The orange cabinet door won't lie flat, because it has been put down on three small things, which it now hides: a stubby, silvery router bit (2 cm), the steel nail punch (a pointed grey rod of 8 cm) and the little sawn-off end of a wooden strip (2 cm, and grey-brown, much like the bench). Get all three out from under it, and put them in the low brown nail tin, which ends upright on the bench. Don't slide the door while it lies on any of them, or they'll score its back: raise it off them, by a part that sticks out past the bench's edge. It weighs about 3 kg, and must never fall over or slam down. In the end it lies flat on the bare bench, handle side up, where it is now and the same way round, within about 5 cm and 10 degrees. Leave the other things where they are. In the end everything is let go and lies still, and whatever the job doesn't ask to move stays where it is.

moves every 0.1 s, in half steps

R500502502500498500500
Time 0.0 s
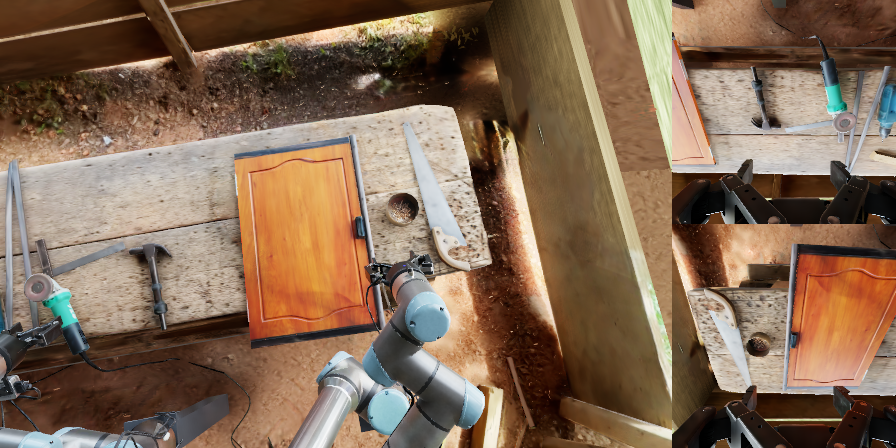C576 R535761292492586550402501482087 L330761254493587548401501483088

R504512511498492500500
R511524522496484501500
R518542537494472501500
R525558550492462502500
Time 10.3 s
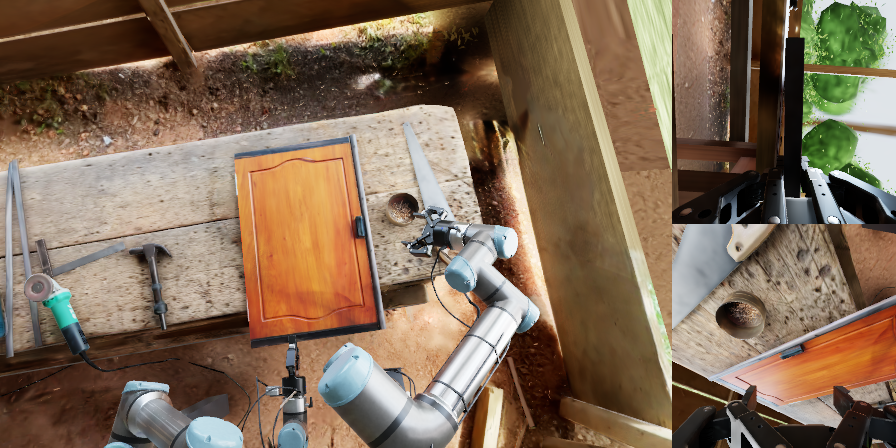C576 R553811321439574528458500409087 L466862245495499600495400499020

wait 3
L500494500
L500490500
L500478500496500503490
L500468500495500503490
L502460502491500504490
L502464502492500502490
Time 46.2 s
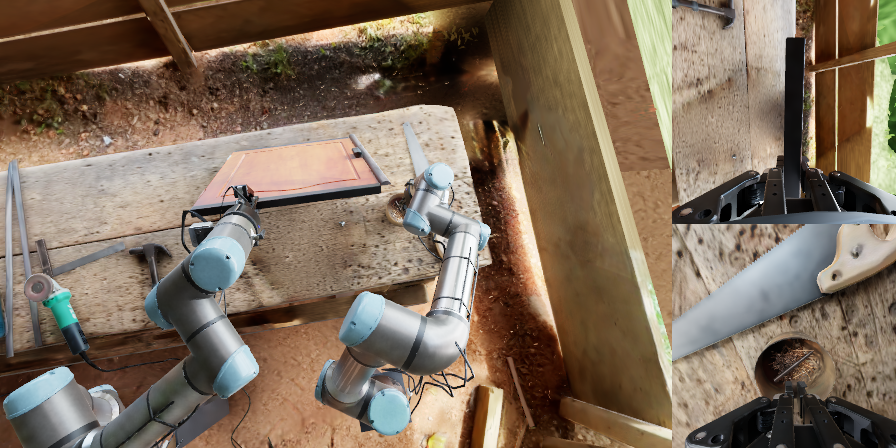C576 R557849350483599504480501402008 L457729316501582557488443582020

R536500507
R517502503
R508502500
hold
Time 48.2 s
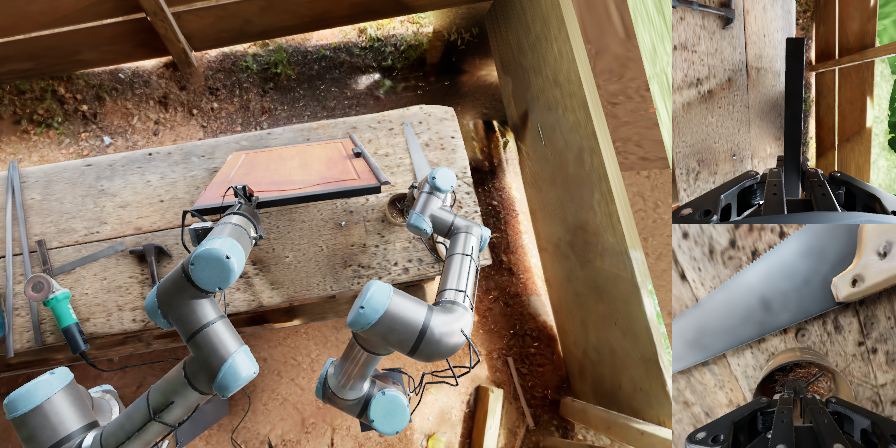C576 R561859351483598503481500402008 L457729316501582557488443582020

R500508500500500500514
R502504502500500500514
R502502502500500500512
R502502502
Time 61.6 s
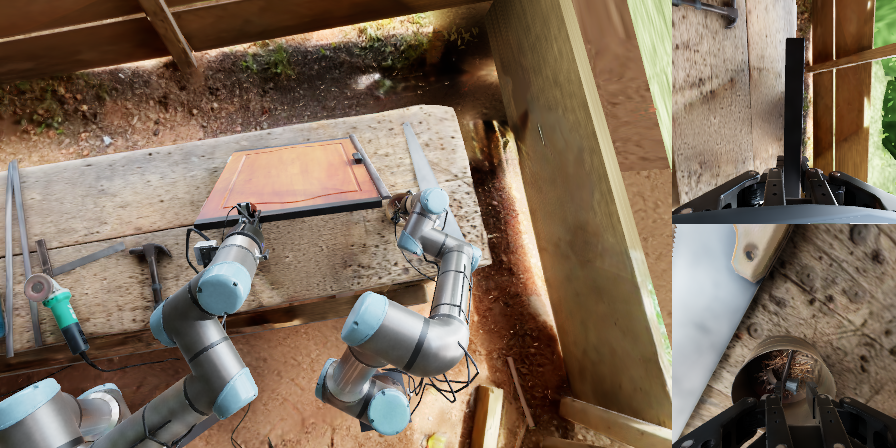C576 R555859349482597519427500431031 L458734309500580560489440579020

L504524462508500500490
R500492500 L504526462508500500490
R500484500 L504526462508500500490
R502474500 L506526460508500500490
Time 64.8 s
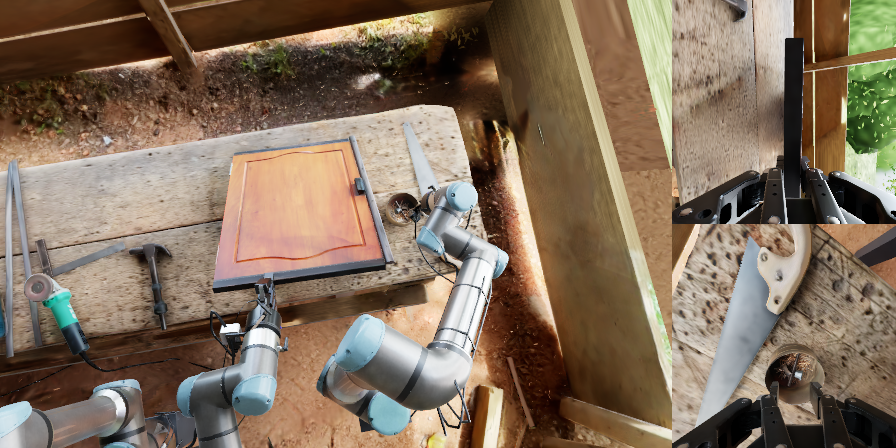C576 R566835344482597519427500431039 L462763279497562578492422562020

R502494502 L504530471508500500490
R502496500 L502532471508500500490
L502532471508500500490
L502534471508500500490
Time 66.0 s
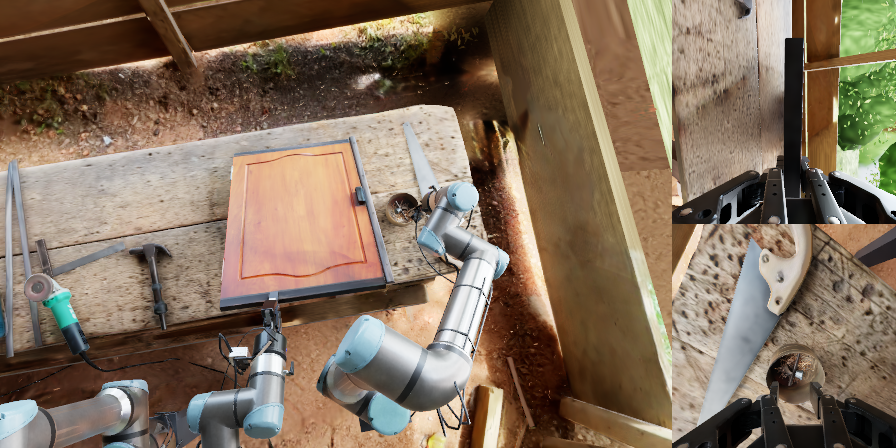C576 R567834344482597519427500431039 L463776269496554584493416554020

L503534473508500500490
L503536475508500500490
L503536475508500500490
L503538475508500500490
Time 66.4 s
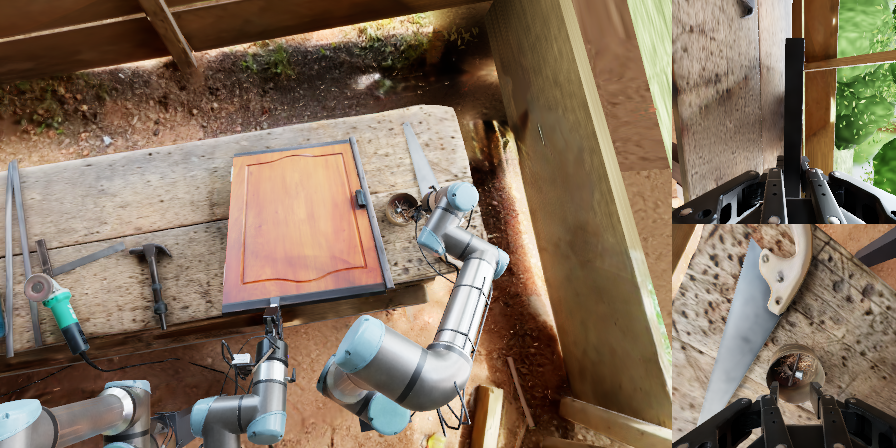C576 R567834344482597519427500431039 L464781266496551586493414551020

L503540475508500500490
L503542473511500502490
L503538477509500502490
L501538477509502502490
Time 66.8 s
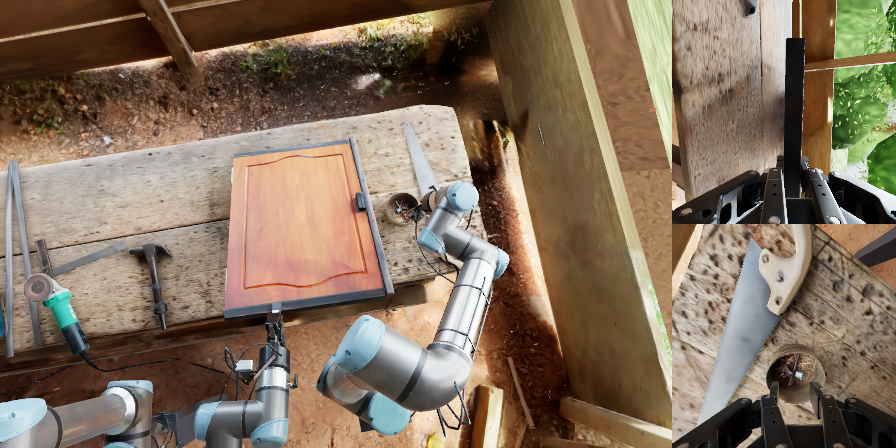C576 R567834344482597519427500431039 L464785264496549587493413548020

L501538477509502502490
L501540477509502502490
L503542477508500500490
L503544477510500500490
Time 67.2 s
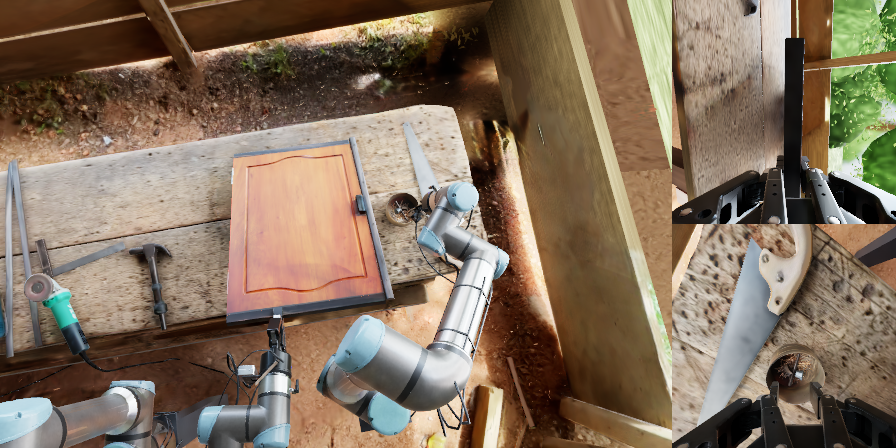C576 R567834344482597519427500431039 L465790261496545589494411545020

L502540479508500500490
L502540479508500500490
L502540479509500502490
L502542479509500502490
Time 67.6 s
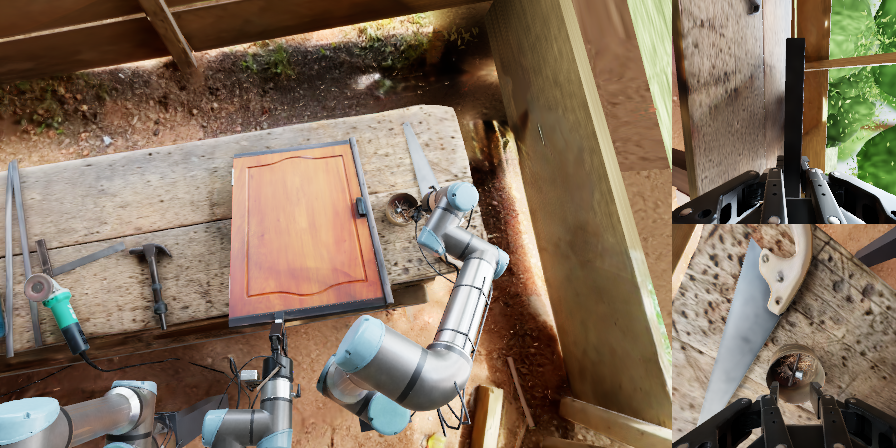C576 R567834344482597519427500431039 L465795259496542591494409542020

L502544479509500502490
L502544479509500502490
L502540481509502502490
L500542482509502502490
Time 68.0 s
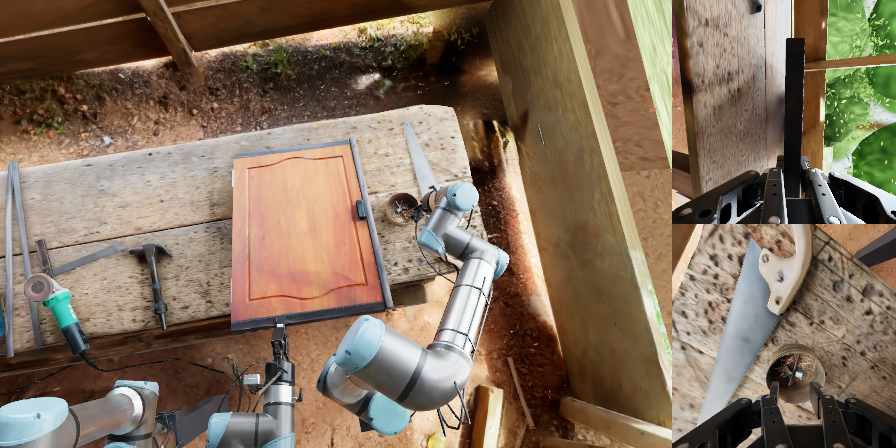C576 R567834344482597519427500431039 L465799256495540592494408539020

L500542482509502502490
L500544482509500502490
L500544482511500502490
L502546481511500502490
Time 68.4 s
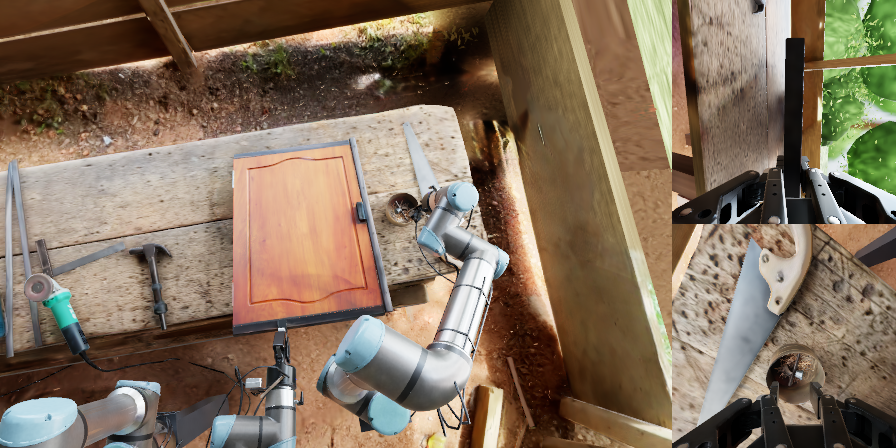C576 R567834344482597519427500431039 L466805254495536593495407536020

L500542482509500502490
L501542484508500500490
L501542484508502500490
L501544484508502500490
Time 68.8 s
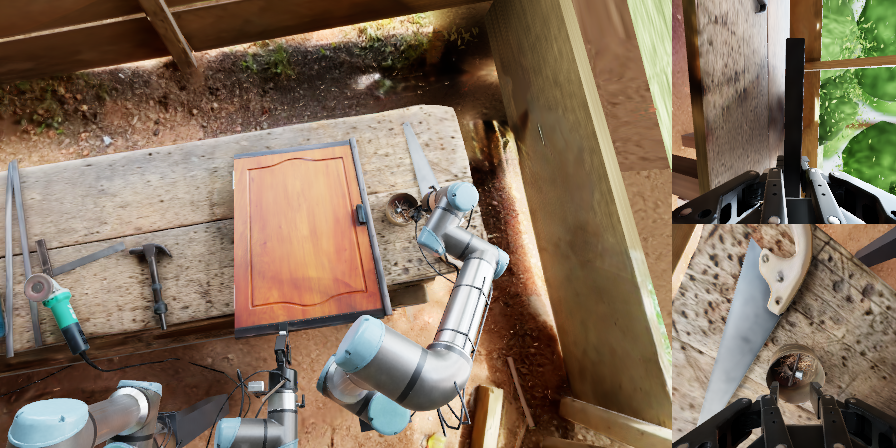C576 R567834344482597519427500431039 L466810252495533594495406533020

L501544484509502502490
L501546484509500502490
L501542485509500502490
L501542485509500502490
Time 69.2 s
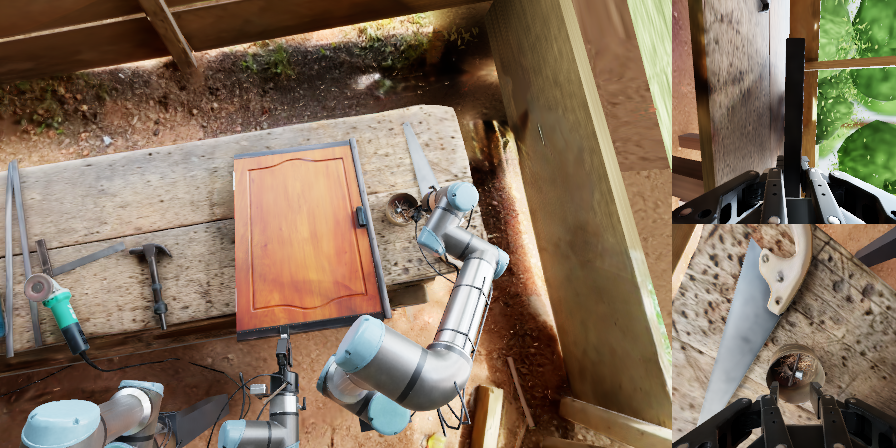C576 R567834344482597519427500431039 L466815250495530595496405529020

L501544485509500502490
L501544485509502502490
L501546485509502502490
L501546485509502502490
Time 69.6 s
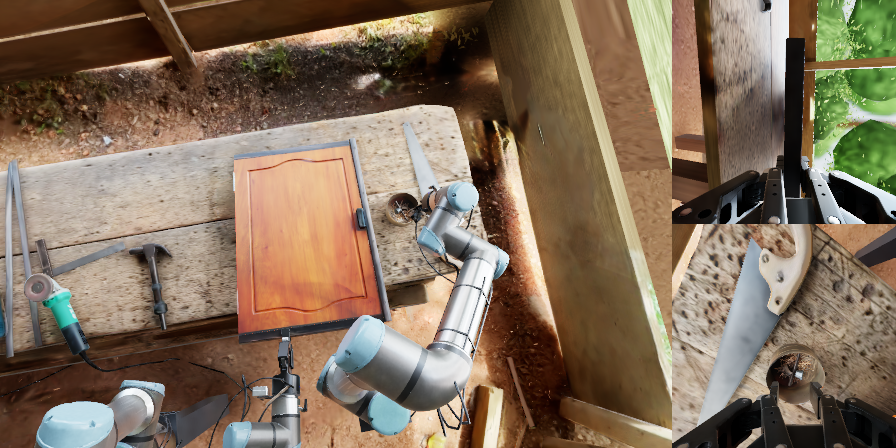C576 R567834344482597519427500431039 L466820249495527596496404527020

L501542487509500502490
L500544488509500502490
L500544488509500502490
L501544487509500502490
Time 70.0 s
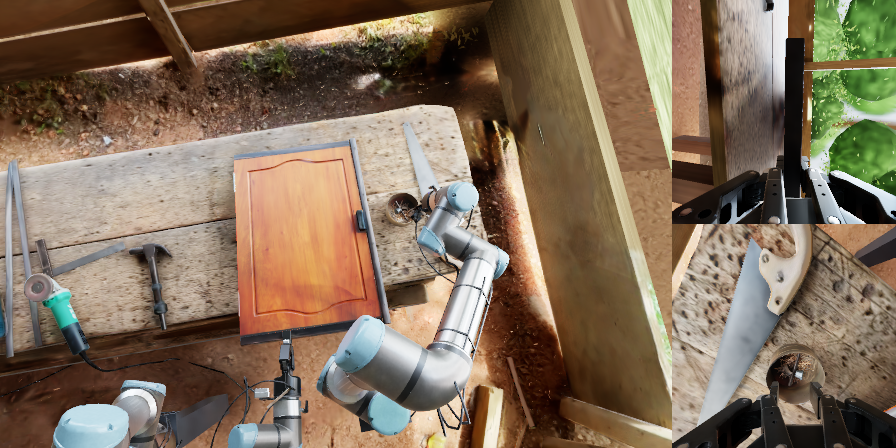C576 R567834344482597519427500431039 L466826247495523597497403523020

L501546487509502502490
L501546487508502500490
L502542489508502500490
L500544490508500500490
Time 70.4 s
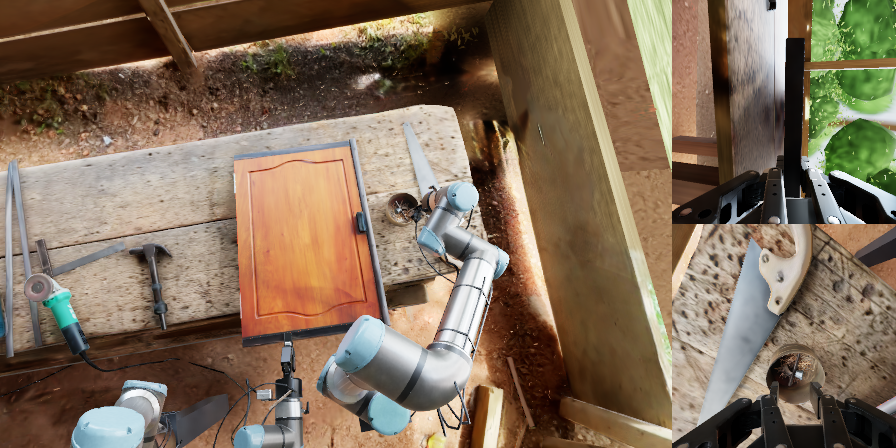C576 R567834344482597519427500431039 L467831246495520598497402520020

L500544490509500502490
L500546490509500502490
L500546490509500502490
L500548492509502502490
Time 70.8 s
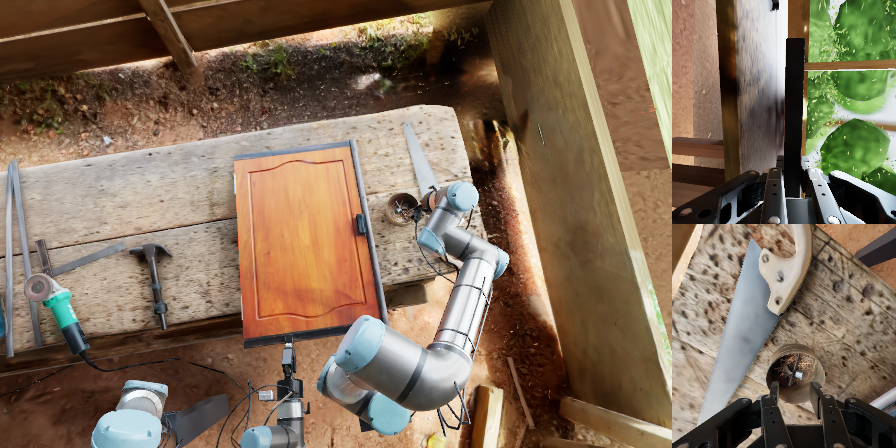C576 R567834344482597519427500431039 L467837245494516598498401516020

L500544492509502502490
L500544492509502502490
L500544492509500502490
L501544494509500502490
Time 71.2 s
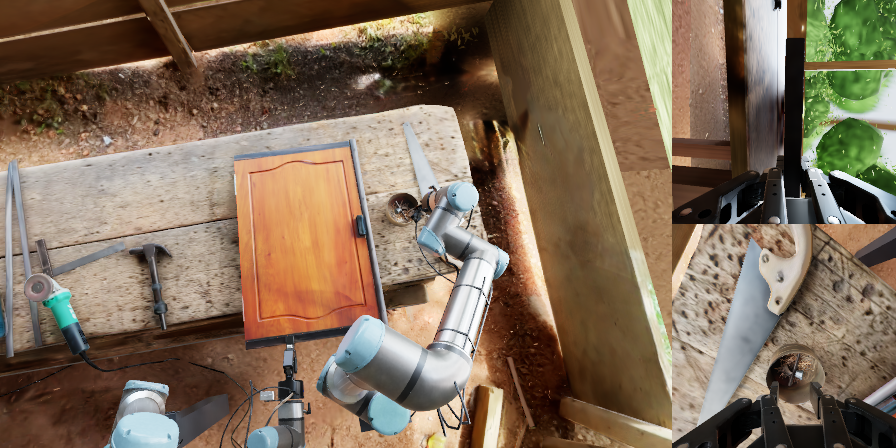C576 R567834344482597519427500431039 L467842244495513599498401513020

L501546494509500502490
L501548494509500502490
L501544494508500500490
L499544494508500500490
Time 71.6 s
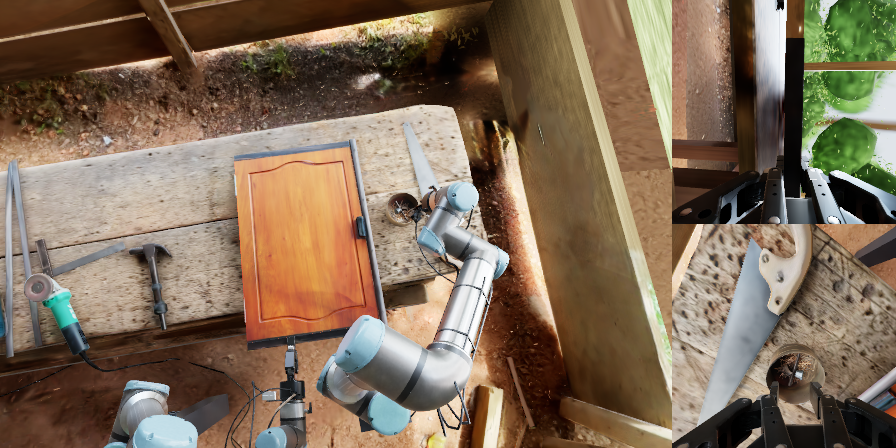C576 R567834344482597519427500431039 L467848244494509599499400509020

L499544494508500500490
L499546494509502502490
L499546496509502502490
L499548496509502502490
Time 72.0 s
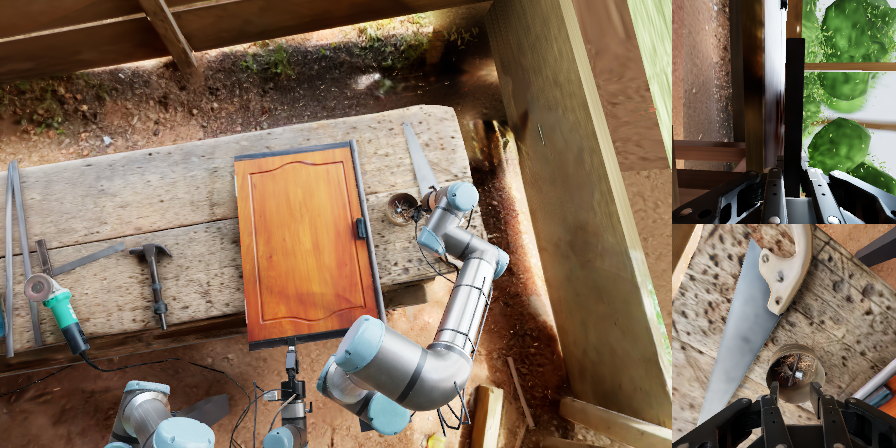C576 R567834344482597519427500431039 L467853243494506600499400506020

L499544496509500502490
L499544496509500502490
L497544496509500502490
L497538496507500503490
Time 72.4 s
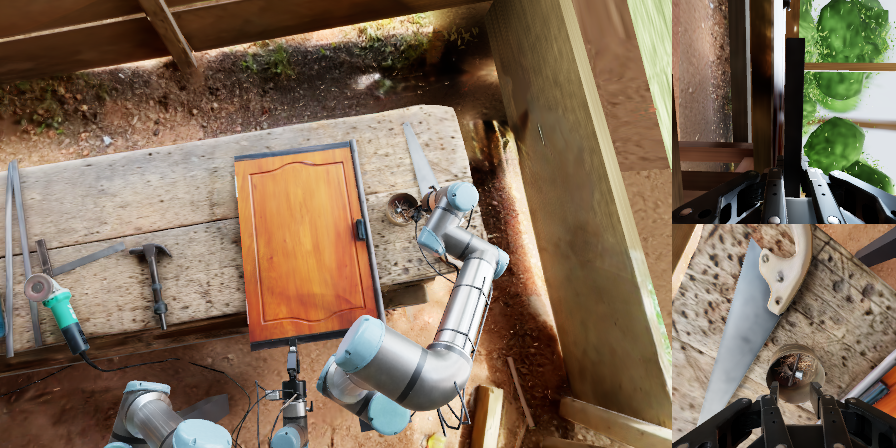C576 R567834344482597519427500431039 L467859243495503600499400503020

L498532498506500501490
L498524498
L498516498
L498510498502500502527
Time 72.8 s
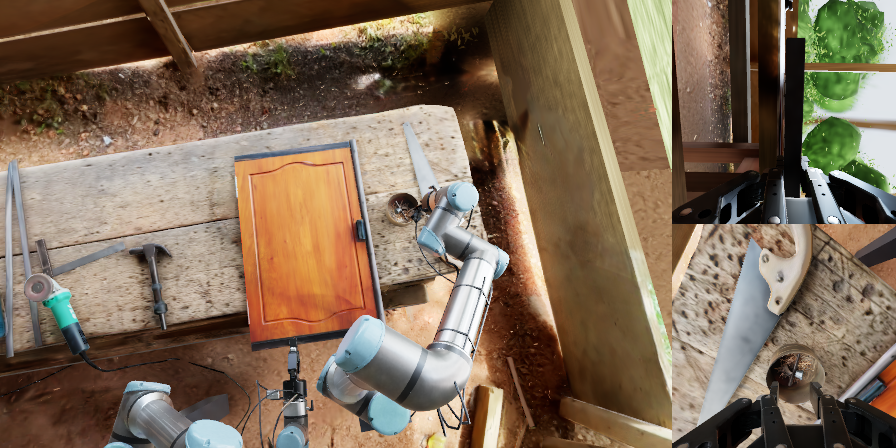C576 R567834344482597519427500431039 L467862243495501600499400501020

L498506498500500502527
L498502498500500502527
L498500498500500502527
L498500498500500502524
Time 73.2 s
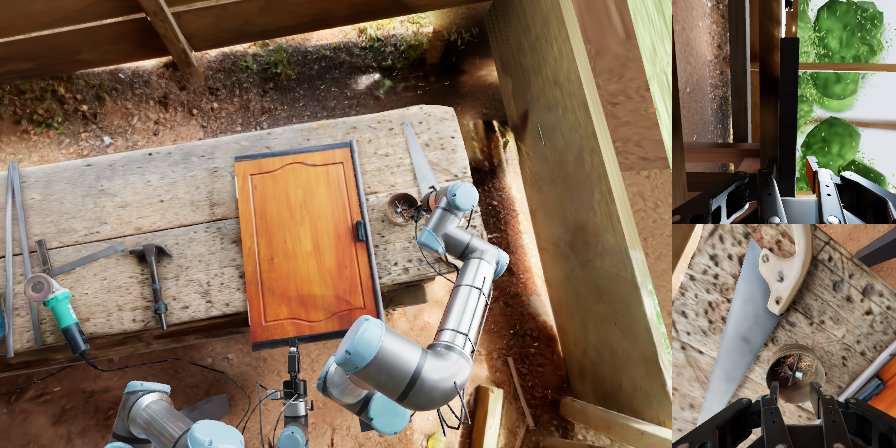C576 R567834344482597519427500431039 L467863243495500600500400500043

L496500499500500502508
hold
hold
hold
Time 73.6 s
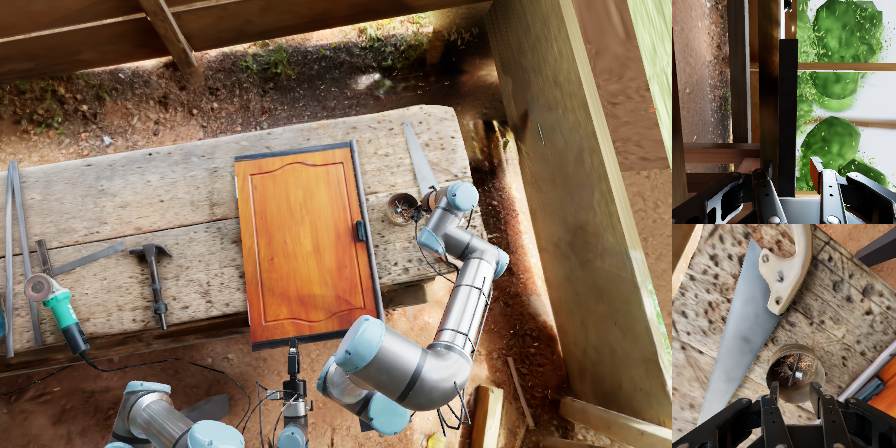C576 R567834344482597519427500431039 L467863242495500600500400500047

hold
hold
hold
hold
L501500487500500498510
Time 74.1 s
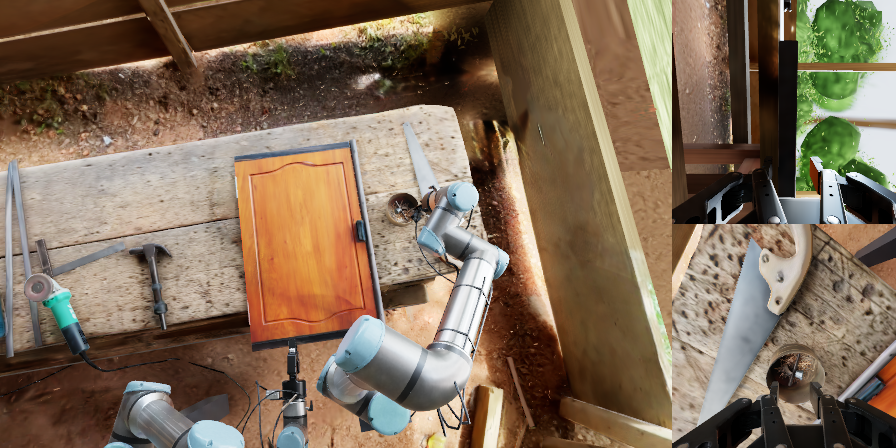C576 R567834344482597519427500431039 L467863242495500600501400500047

L503500477500500498510
L503500465500500498510
L504500460500500500510
L504500458500500500505
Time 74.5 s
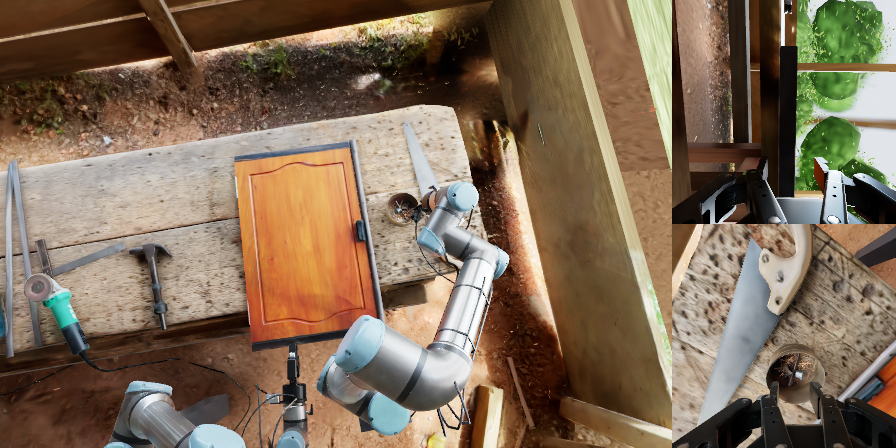C576 R567834344482597519427500431039 L467863239495500600500400500056

L504498460
L502498463
L504500469
L503496473
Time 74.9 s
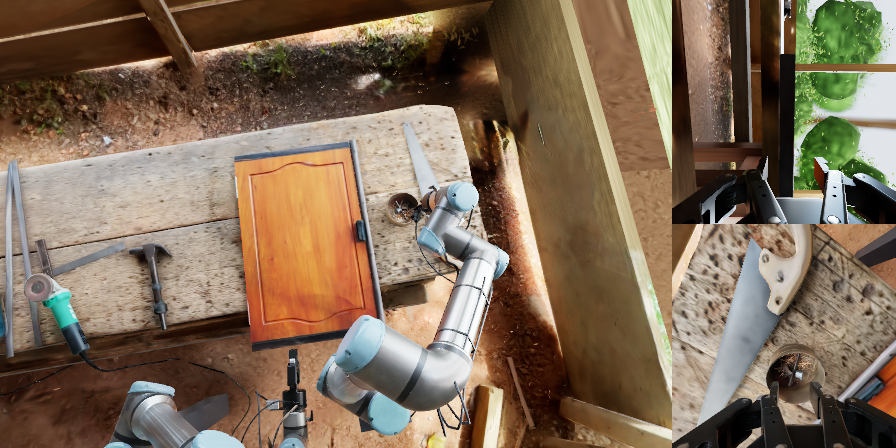C576 R567834344482597519427500431039 L467863235495500600501400500057

L503492477
L504488479
L504486481
L504486481
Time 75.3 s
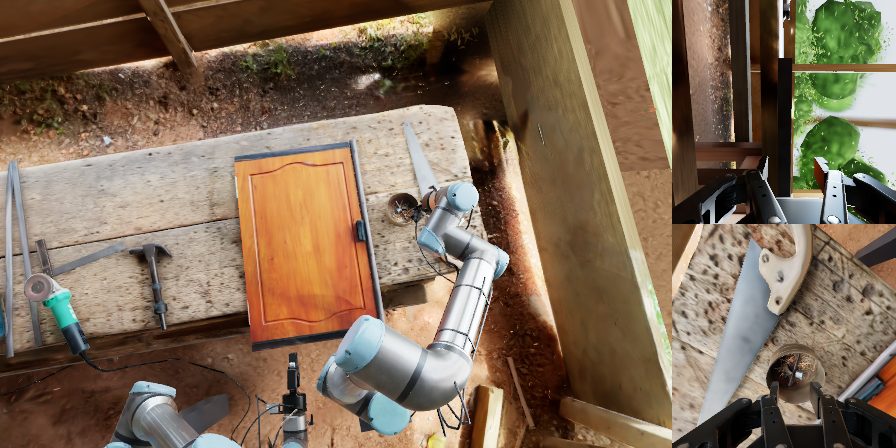C576 R567834344482597519427500431039 L467862232495500600501400500057

L503486483
L503488485
L503488487
L501488487
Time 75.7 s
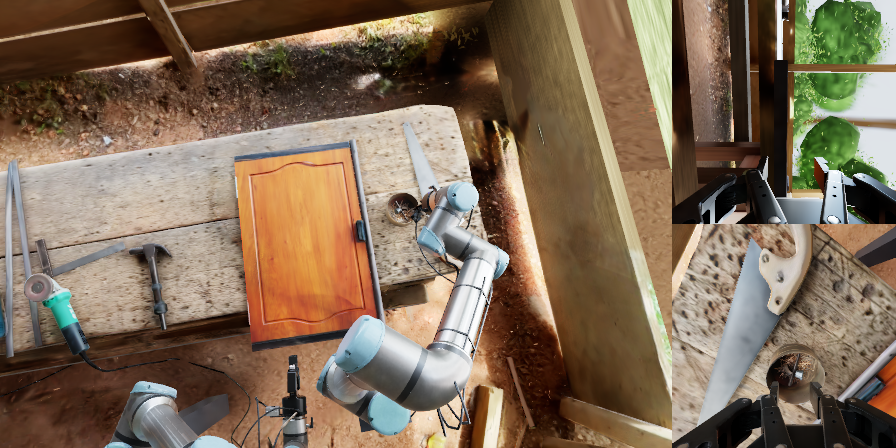C576 R567834344482597519427500431039 L467860230495500600501400500057

L502490489
L502490489
L502492491
L502492491
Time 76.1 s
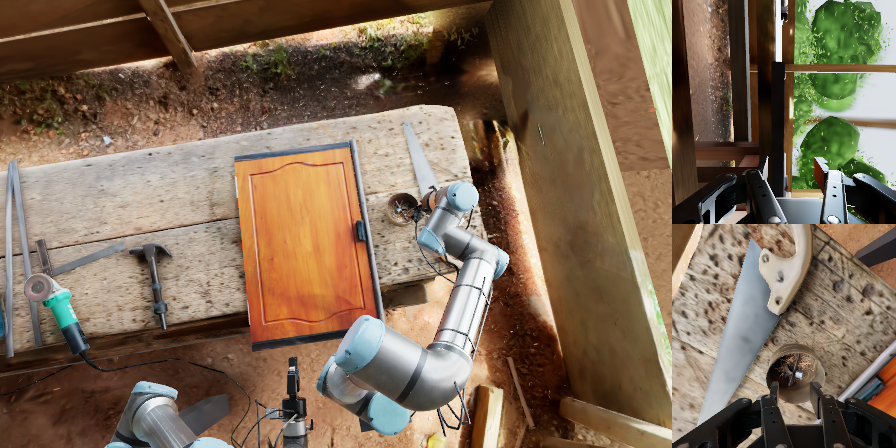C576 R567834344482597519427500431039 L467859229495500600501400500057

L503492493
L503492493
L503492493
L502492491
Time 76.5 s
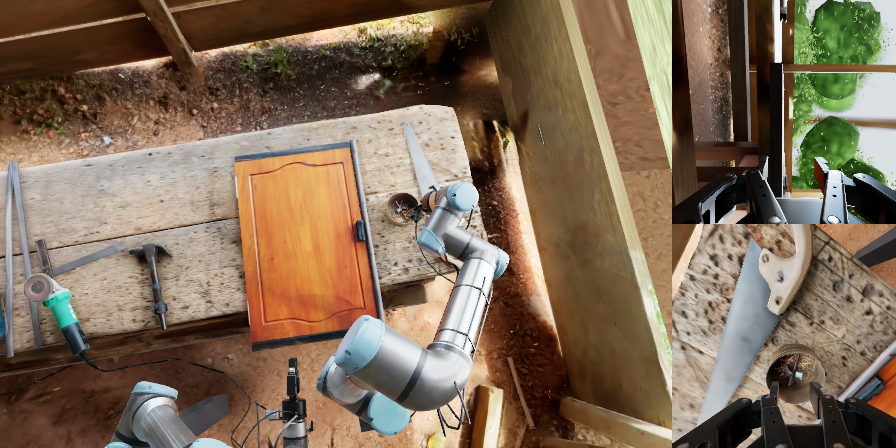C576 R567834344482597519427500431039 L467859229495500600501400500057

L502494491
L502494491
L502494491
L503492493
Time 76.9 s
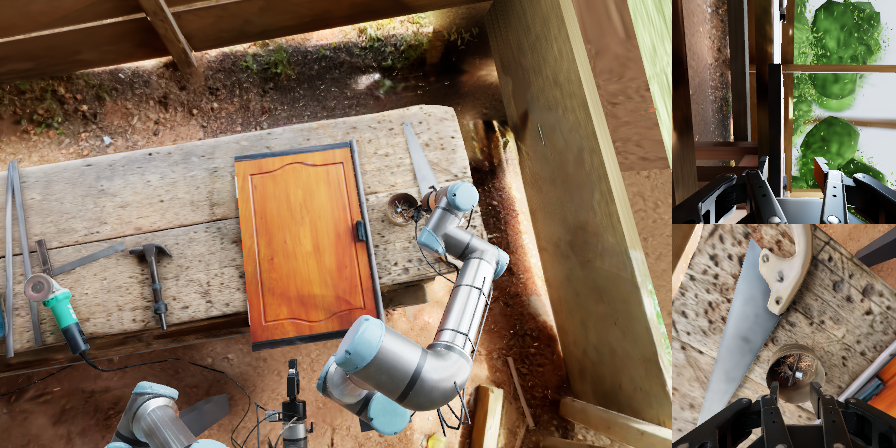C576 R567834344482597519427500431039 L467858228495500600501400500057

L503494493
L503494495
L502496498
L502496498
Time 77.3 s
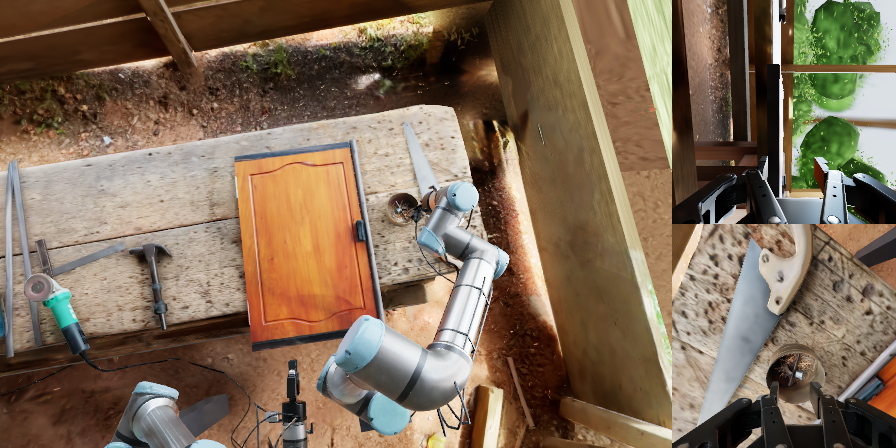C576 R567834344482597519427500431039 L467858227495500600501400500057

hold
hold
hold
hold
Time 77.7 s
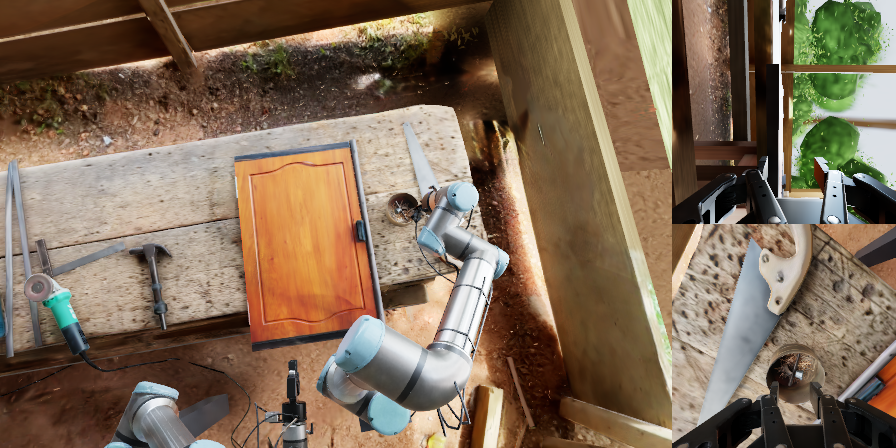C576 R567834344482597519427500431039 L468857227495500600500400500057

hold
hold
hold
hold
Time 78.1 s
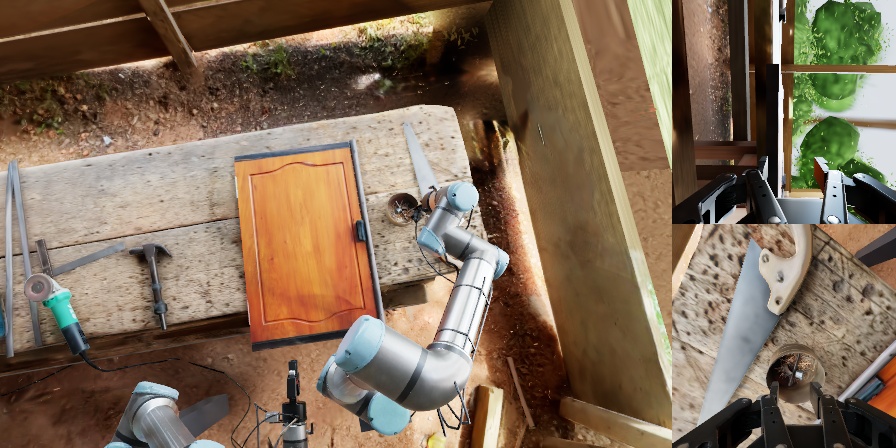C576 R567834344482597519427500431039 L468857227495500600500400500057

hold
hold
hold
hold
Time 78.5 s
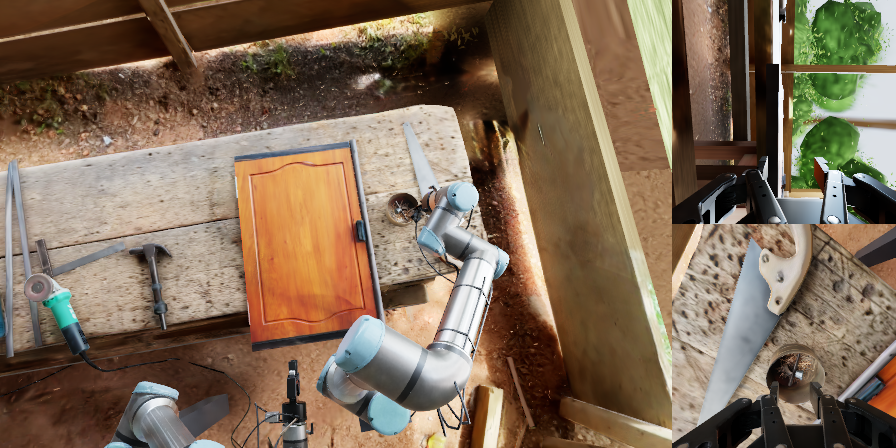C576 R567834344482597519427500431039 L468857227495500600500400500057

done
